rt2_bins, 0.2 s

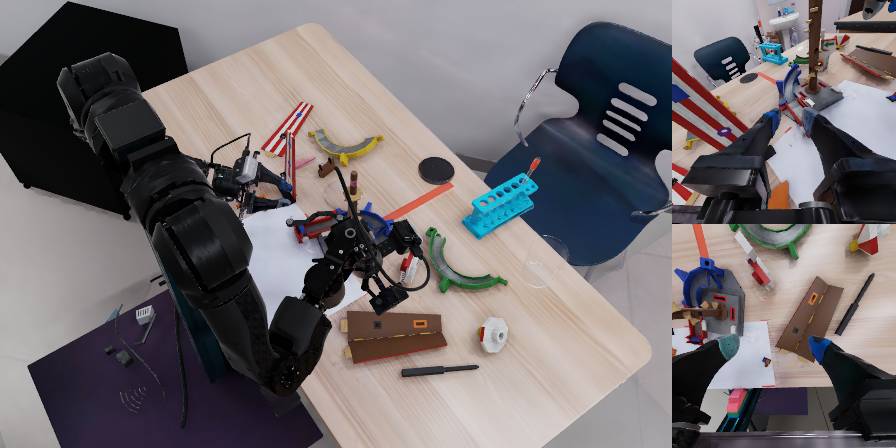R 284 -165 133, 36 4 -93, -11 -99 -8, 88. L 262 109 95, 75 -63 -20, -66 -72 -20, 26. Camera -98 -572 1094, 33 47 -82, 83 -56 1

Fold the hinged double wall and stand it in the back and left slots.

0 130 114 117 128 135 113 15 128 128 128 128 128 128 181
